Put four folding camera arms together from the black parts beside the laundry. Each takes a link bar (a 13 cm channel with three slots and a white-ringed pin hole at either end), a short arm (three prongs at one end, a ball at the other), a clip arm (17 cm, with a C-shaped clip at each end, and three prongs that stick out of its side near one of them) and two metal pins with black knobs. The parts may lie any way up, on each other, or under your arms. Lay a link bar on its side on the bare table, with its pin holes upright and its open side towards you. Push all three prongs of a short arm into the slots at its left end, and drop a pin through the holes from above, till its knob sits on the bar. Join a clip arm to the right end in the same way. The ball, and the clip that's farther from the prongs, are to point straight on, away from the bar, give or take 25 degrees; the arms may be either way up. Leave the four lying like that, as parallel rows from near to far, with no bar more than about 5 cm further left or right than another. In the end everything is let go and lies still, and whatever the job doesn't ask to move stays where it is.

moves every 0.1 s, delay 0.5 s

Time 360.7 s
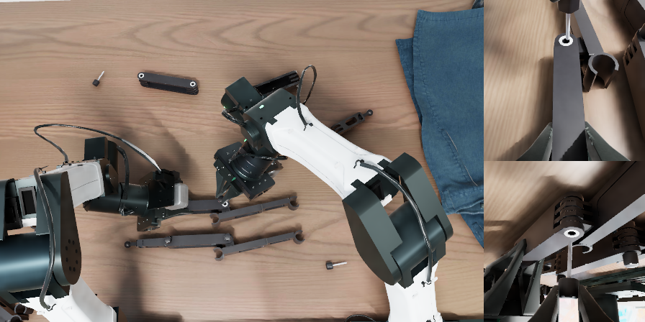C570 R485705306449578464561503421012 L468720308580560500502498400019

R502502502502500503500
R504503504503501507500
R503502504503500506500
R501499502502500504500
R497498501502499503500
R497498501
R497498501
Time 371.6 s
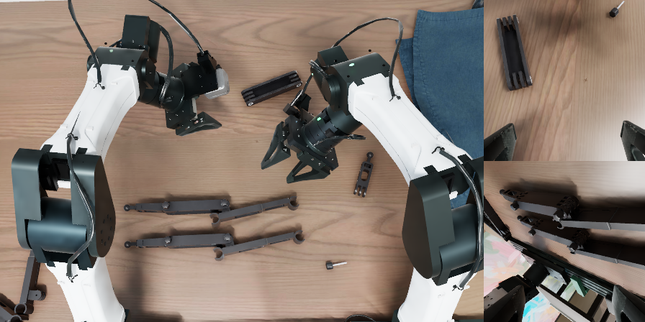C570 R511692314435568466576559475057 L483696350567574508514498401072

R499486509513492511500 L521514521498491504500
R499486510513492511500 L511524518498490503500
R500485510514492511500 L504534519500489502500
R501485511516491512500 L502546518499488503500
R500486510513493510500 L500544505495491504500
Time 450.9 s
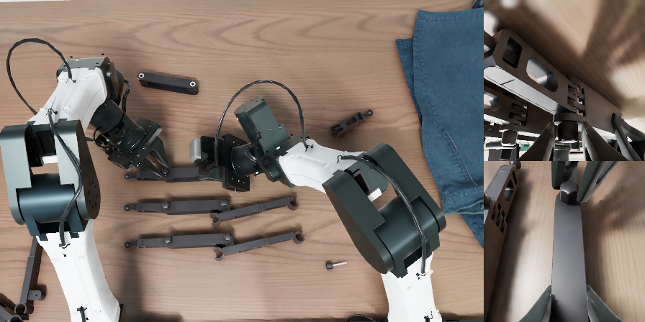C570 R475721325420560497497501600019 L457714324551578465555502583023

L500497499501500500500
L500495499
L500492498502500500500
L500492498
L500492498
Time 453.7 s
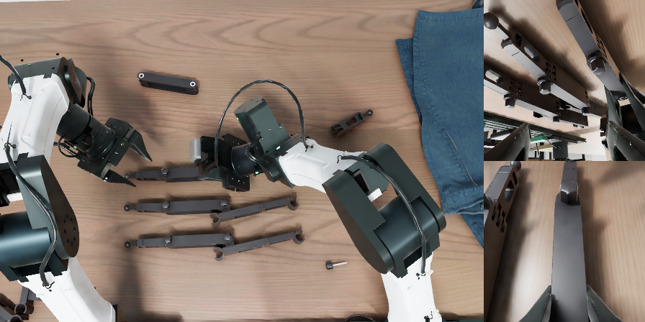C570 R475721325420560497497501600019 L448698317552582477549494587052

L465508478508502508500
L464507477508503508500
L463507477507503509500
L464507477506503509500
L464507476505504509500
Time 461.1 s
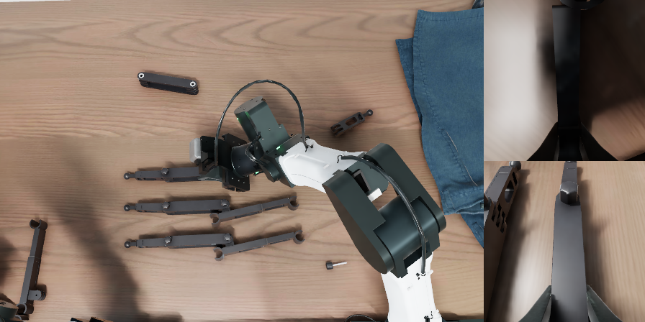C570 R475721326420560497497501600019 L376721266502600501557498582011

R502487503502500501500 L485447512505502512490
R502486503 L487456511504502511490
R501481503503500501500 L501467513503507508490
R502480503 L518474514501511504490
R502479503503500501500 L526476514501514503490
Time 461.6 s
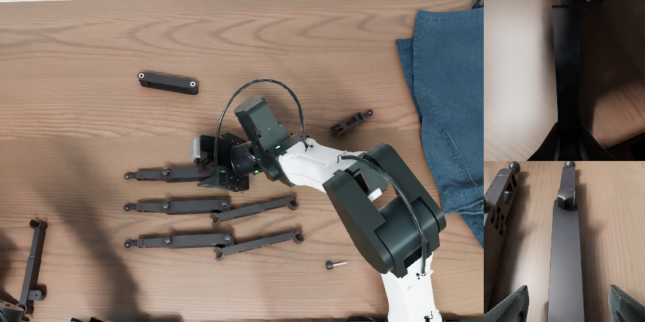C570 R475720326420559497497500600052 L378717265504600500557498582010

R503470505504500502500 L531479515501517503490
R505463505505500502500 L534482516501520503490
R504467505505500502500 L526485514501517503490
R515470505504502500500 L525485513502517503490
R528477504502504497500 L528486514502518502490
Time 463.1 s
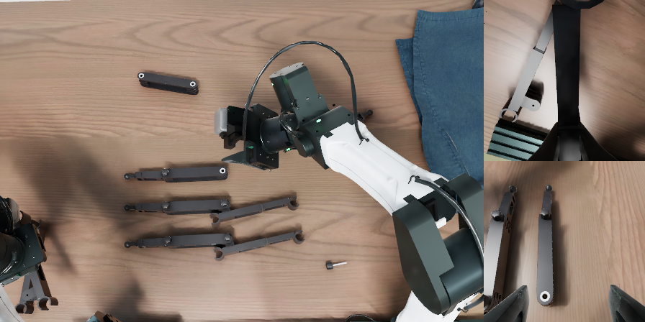C570 R490697331422563507503492600052 L407697278501600501591499541010

R544510506504499486500 L528497510501512500490
R545508508504498486500 L529497511501513500490
R543505510505498487500 L528497510501512500490
R544505511505497487500 L528497511501512501490
R546506509503496487500 L529497513501512501490
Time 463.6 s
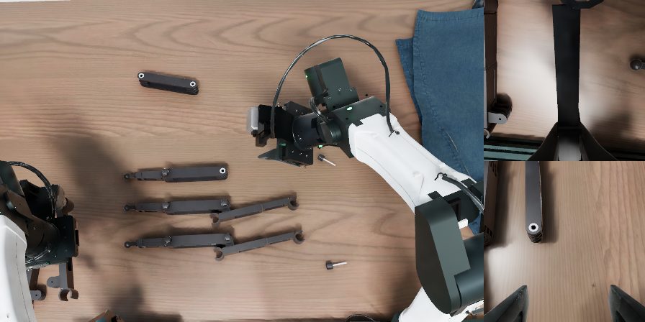C570 R507701333433573511506491599052 L419698283502600499599498516010

R543507509502496487500 L527497513501511500490
R544510509501495487500 L527496515502511500490
R545514507498495487500 L528494518503511500490
R544517506497495488500 L527492520504511500490
R546519505496494488500 L528491522505511500490
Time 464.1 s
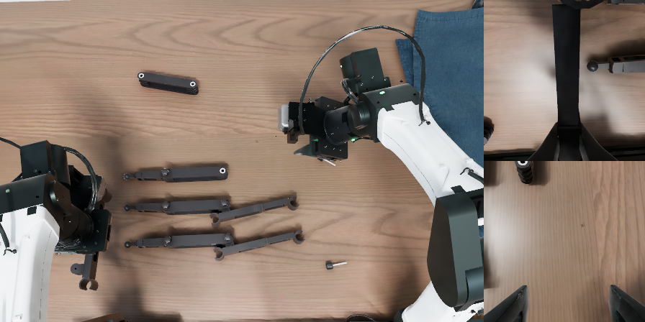C570 R524702336443582512504489599052 L432698287502600497600498493010

R546518504495493488500 L530491523505512500490
R544518505495493489500 L529491523505511499490
R545518499493490489500 L529491523505511499490
R546518491490487489500 L531491523505512499490
R547518488490485490500 L532492523505512499490
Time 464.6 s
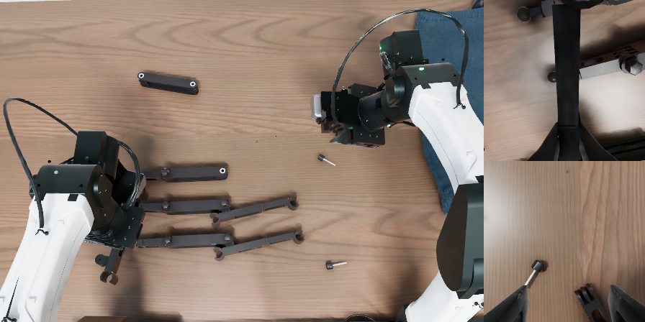C570 R541699340453587512500486599052 L443699290501600493596497474010

R533517492493487492500 L535492525505514498490
R519517495495490494500 L539492526505516498490
R509516495496494496500 L532492522505513498490
R505515495495496497500 L533492522505515498490
R504515494494497498500 L537491523505517498490
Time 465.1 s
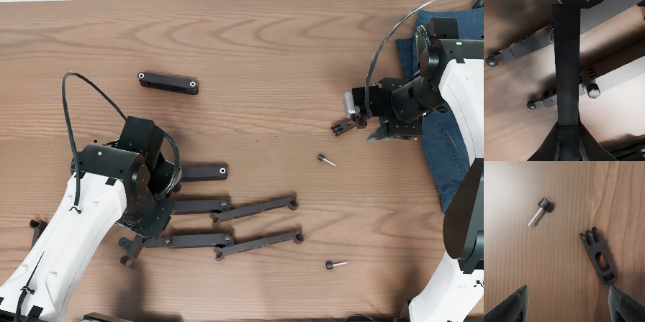C570 R558700340462592502492494600052 L455699295500600493589497455010

R504515494494498498500 L533491521505515498490
R504513495495499498500 L534493521504516498490
R502507497497499498500 L538493521503518498490
R501504497 L531494518503515498490
R500502498 L532497517503516498490
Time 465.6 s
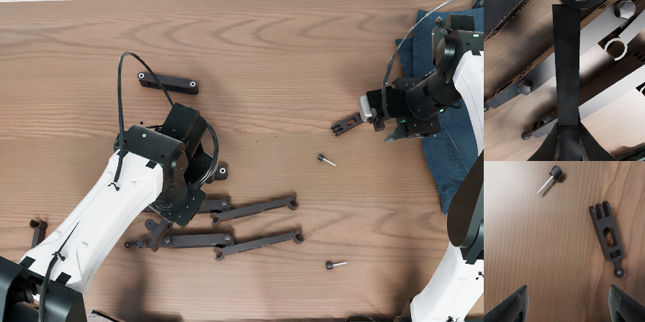C570 R564701340465594499484495599052 L467699301499600494580497439010

L535500519503518498490
L532500516503516498490
L534503517503517498490
L538502521504518497490
L536502521504517497490
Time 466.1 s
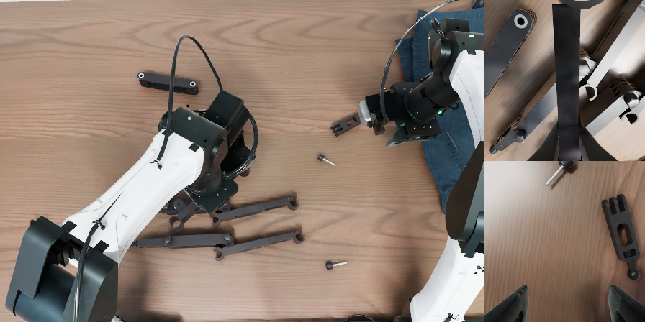C570 R565704339468594494482500598052 L480700307498600495566497425010

L537503519503518497490
L540503521503520497490
L535502518503517497490
L526512509500518500490
L519517504498518502490
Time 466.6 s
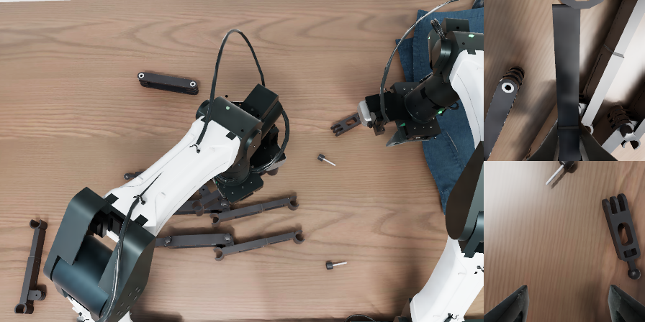C570 R565704339468594494482500598052 L491703312497600495549497413010

L515516502498516502490
L513514505501511499490
L512516507502507497490
L510514507503505497490
L506513503501504498490
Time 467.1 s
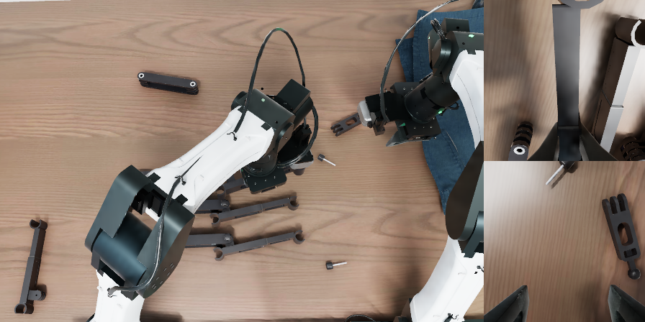C570 R565704339468594494482500598052 L502709317496600495530496405010

L504511501500503499490
L504510501
L505509502501502498490
L506510502
L505510501501501498490
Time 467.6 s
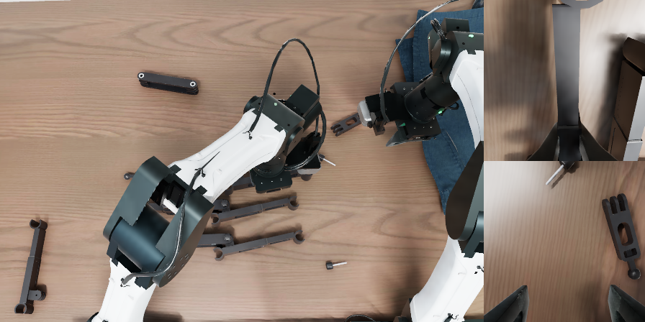C570 R565704339468594494482500598052 L506716320496600496520497402010

L505509501
L503506500
L503504500
L503502500
L503502500
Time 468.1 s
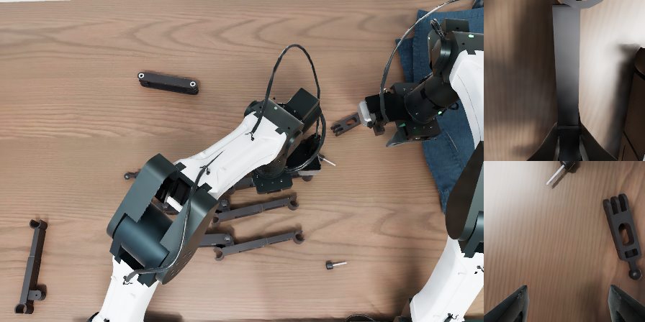C570 R565704339468594494482500598052 L507719321498600498519498402010

L503502500
L503502500
L503502499
L502502499
L502501499
L502501499
L501501499
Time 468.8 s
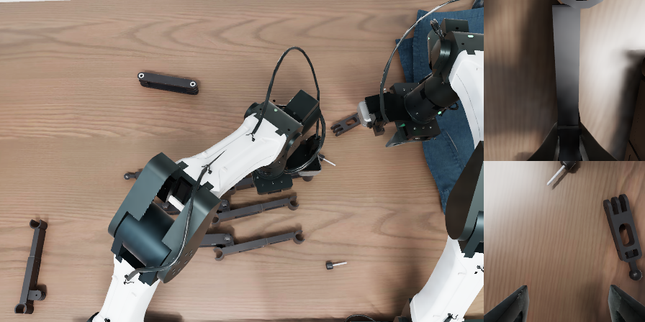C570 R565704339468594494482500598052 L507720321498600498519499402010

L501501499
L501501499
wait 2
L501501499500501500534
L501501499500500500534
L501500500500500500522
L500496502
L500496502
L500496502
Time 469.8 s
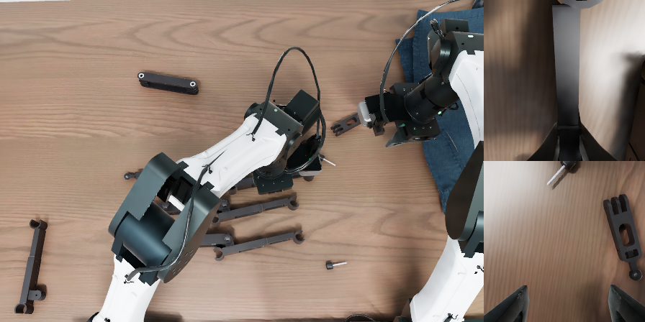C570 R565704339468594494482500598052 L507721321499600498518498402016

L500496502
L500496502
L501490503502500499500
L503484504503500499500
L503476505503500498500
L505468508504500497500
L507456512506499495500
L507447516508499494500
L494447515505498493500
L481452512501497494500
L473460511498497494500
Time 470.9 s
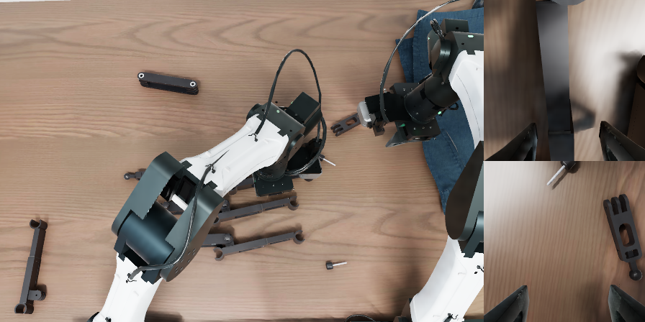C570 R565704339468594494482500598052 L507721320497600496517496402043

R487497495501498500500 L474469508496499492516
R473494489502496500500 L477475503494502489516
R464489486504495500500 L478478499493504488507
R462485490506497499500 L477484497493505486500
R463485494507500499500 L476491495493506484500
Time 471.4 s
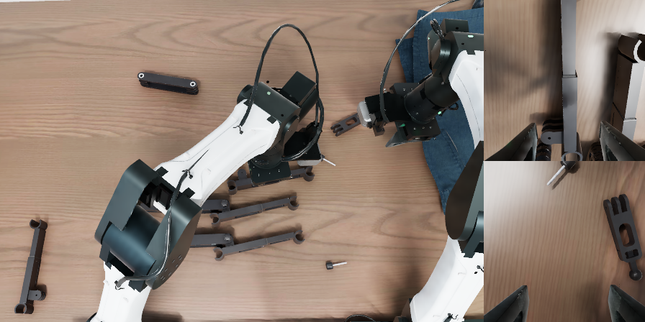C570 R565704339468594494482500598052 L504707322500600496520496402043

R469489496506502499500 L479494493493506485500
R468493495504503500500 L480495494495505483500
R466494495504503500500 L481494495497505482500
R468492496505503500500 L483492496498504483500
R466490495505503501500 L484492499501504481500
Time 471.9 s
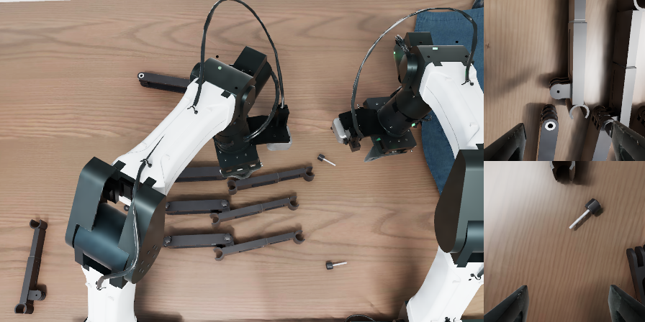C570 R552707332469594487475505597052 L493702324511598486519484403059

R465489495505504501500 L484492499502504480500
R468489496505504501500 L485492499502504481500
R466489496505504501500 L486491500504503481500
R464489496505504502500 L486492500506503480500
R467488497505504502500 L487491499506502482500
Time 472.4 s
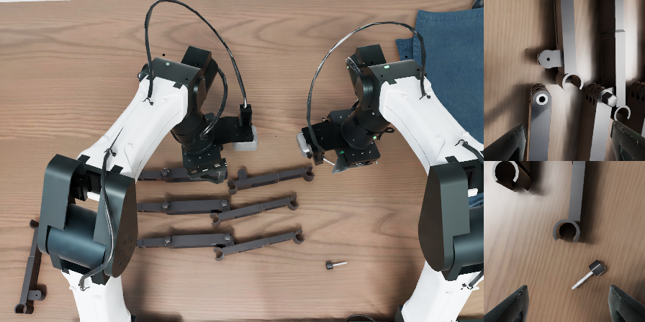C570 R537710328471595486474506596052 L482703322528593476513472405059

R465488498505506503500 L487491499507501482500
R464488501505508503500 L488492499508501482500
R464488501504509503500 L487493499508501483500
R477487502504508503500 L487497499509500483500
R489488506504506503500 L488500499509500483500
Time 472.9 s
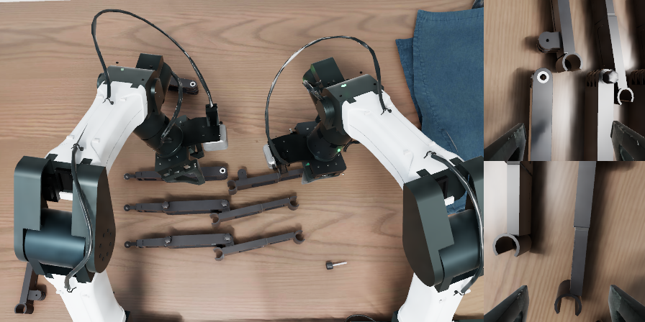C570 R523712323471595487474506596052 L474705322547585476507470405059

R497488508504505502500 L489501498508499484500
R498488508504503502500 L494499500507500487500
R498488508505502502500 L496500502509500488500
R498488508505501502500 L497501504510500489500
R498488507505501502500 L495502503509500489500
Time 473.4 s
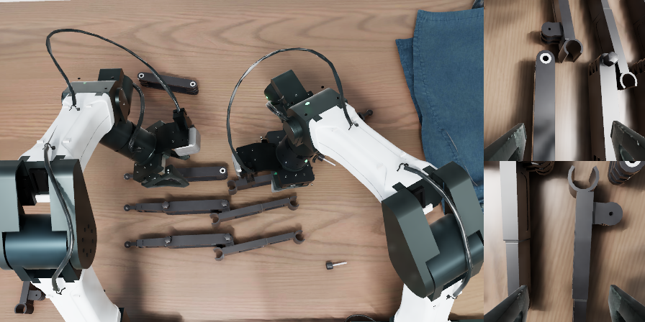C570 R510712320470595489479505598052 L467706321562576482503475403059

R499489506504500502500 L496501503509500490500
R499492505503500501500 L496503503509500490500
R500496504 L496504502508500490500
R500498503 L497504501506500491500
R500498503 L499503500503500493500
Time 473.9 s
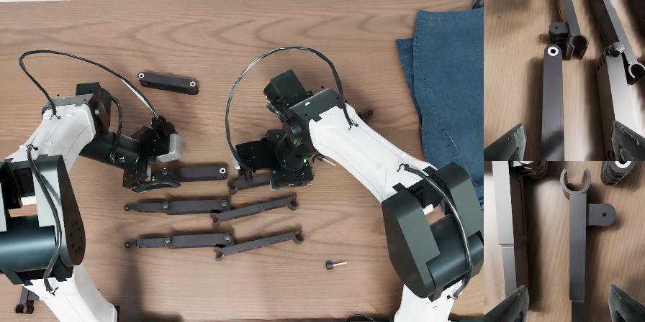C570 R510711321469595490482504598052 L463708322572569491501486401059

R500498503 L500501499501500495500
R500498503 L500501498500500496500
R500498503 L500501498500499497500
R500498502 L500502499500499497500
L500502498499499497500
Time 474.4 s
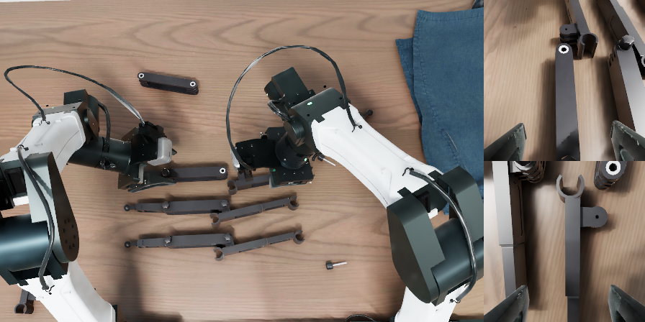C570 R510710321468595492482502598052 L461709324578563499500498400059

hold
hold
hold
hold
hold
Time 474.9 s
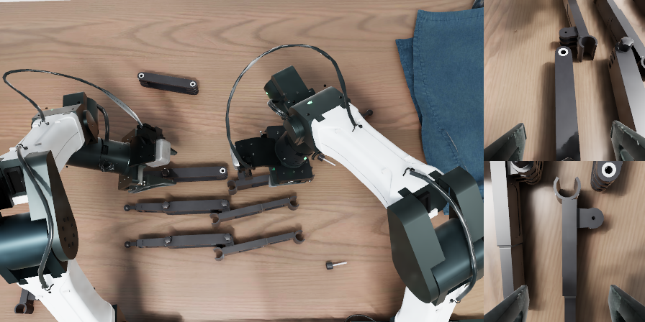C570 R509709322468594493482501598052 L461709324580560499500499400059

R499509496498500500500 L505507496498501500500
R499517494497500499500 L510513493496501500500
R499518493497500499500 L510512493496501500500
R499523491496500499500 L511511496497500500500
R499529490495500498500 L511511500
R499531489495500498500 L512512500
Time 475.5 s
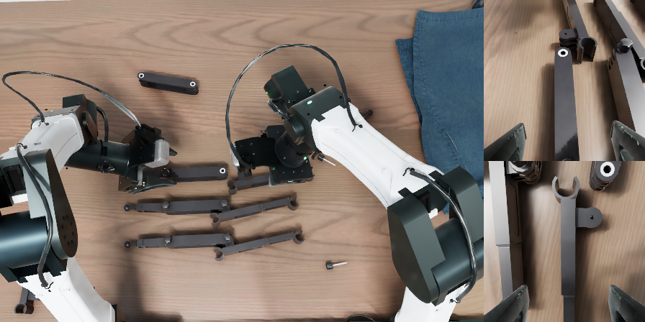C570 R509709322468595494482501598052 L462710324581559499500499400059

R499533487493500497500 L511511498496500500500
R501534485492501496500 L510508498497500500500
R501533486492501497500 L509507500
R501532487493501497500 L508507501498499500500
R500531487494501497500 L508507502
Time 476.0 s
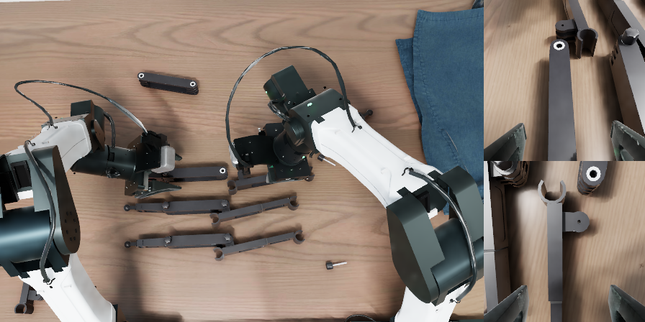C570 R508710325466594498482495598052 L464715323581559499500499400059

R500531487493501497500 L509507501498499500500
R501529486493501497500 L508504500
R503527486493500497500 L506502498
R503525485492500496500 L505500499
R503524485492500496500 L505500499
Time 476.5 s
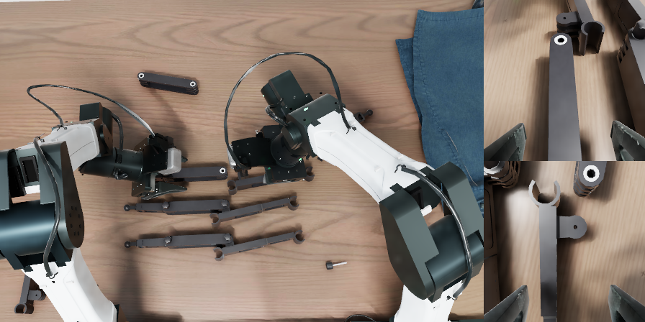C570 R507713325465594499482494598052 L465719324581559500500499400059

R503524486493500497500 L505500499
R503523486493500497500 L505500499
R503519487494500497493 L504500500499500500493
R501511492496501498493 L502500500499500500493
R500504497498501500486 L501500500500500500486
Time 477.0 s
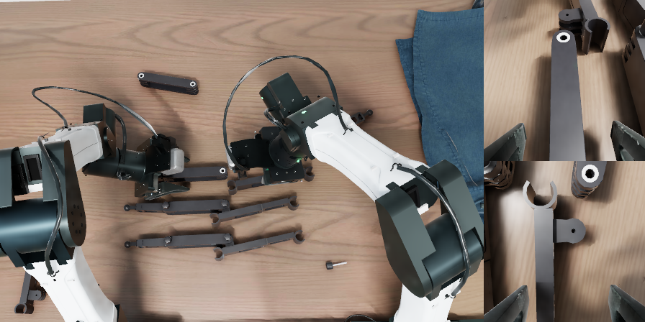C570 R506715326465594500482494598052 L466720324581559500501499400059

R500502499499500500486 L501500500500500500486
R500502499500500500486 L501500500500500500486
R500501500500500500486 L500500500500500500486
R500500500500500500486 L500500500500500500486
R500499501500500500487 L500500500500500500486
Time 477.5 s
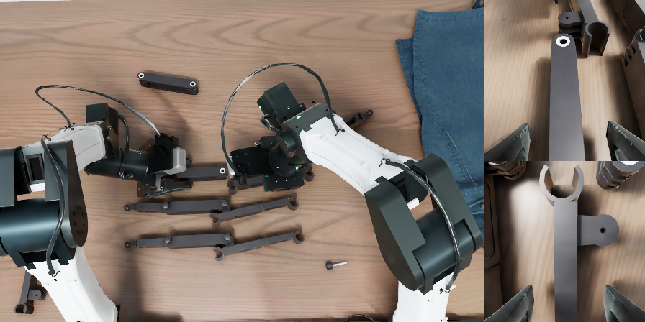C570 R507721322467594494482500598043 L467720324581559500501498400050

R500499501500500500489 L500500500500500500486
R499499501500500500492 L499500500500500500489
R499499501500500500493 L499500500500500500493
R500499501500500500495 L500500500500500500493
R496494501501499500495 L499500500500500500493
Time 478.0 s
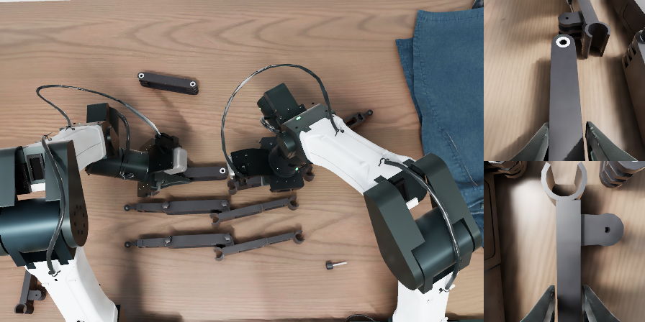C570 R507721322468594494483501598015 L468720324581559500501498400022

R493489501502499501490
R490491502502499500490
R489493503502500500490
R490495504502501499490
R494496504
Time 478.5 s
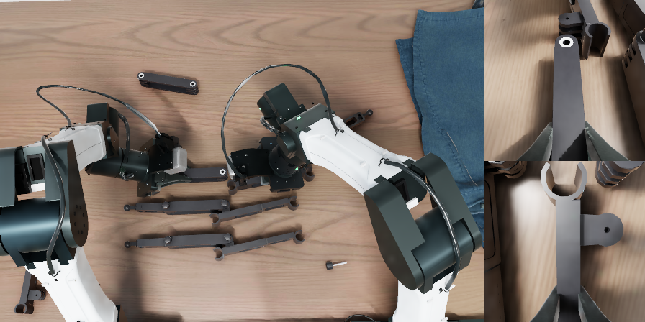C570 R507721322468594494483501598011 L468720324581559500501498400019

R497496505
R498494507
R498494506
R498495506
R498495506
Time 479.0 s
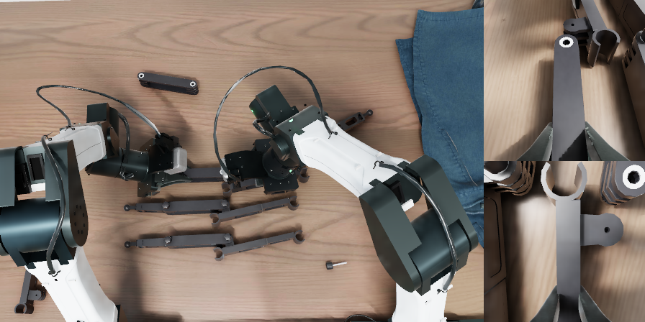C570 R504721321468595493482501598011 L468720324581559500501498400019

R499496505
R499497502
hold
hold
R497499501
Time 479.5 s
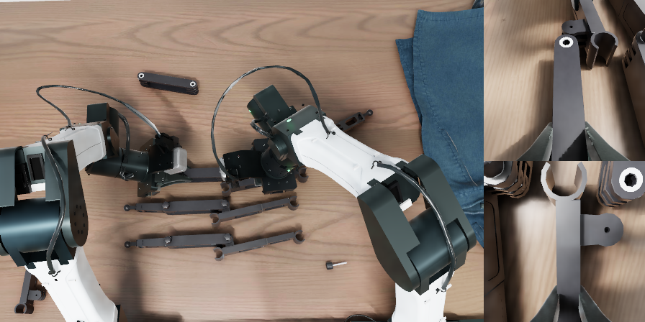C570 R504721321469595494482500598011 L468720324581559500501498400019

R496500500
R495501500
R495502499
R497502500
R499501501
